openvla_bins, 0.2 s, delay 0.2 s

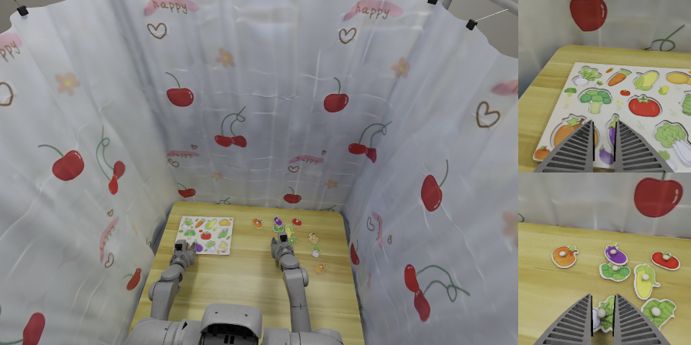R 96 349 1327, -8 -9 99, 99 -7 8, 28. L -357 375 1322, -4 -14 99, 100 -4 4, 27. Camera 1277, 0 -67 -74

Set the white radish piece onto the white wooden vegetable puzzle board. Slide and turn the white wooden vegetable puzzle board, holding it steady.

128 131 131 129 128 128 57 128 128 127 128 128 128 59
